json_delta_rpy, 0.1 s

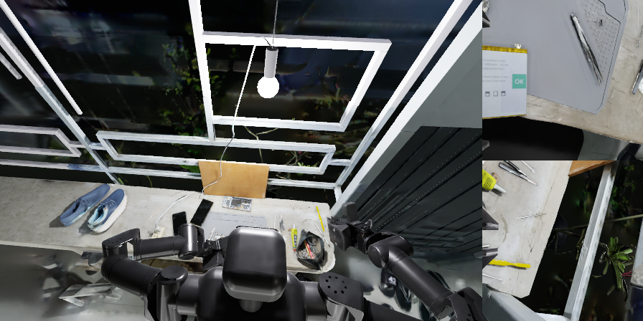R 369 -382 207, 66 24 -71, 34 -94 0, 17. L 231 102 39, 17 -50 -85, -96 -29 -2, 102. Camera -73 19 1199, 62 4 -79, 6 -100 0

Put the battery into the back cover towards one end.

{"left": {"position": {"x": 2.9, "y": -9.2, "z": -10.5}, "grip": 0.99}}
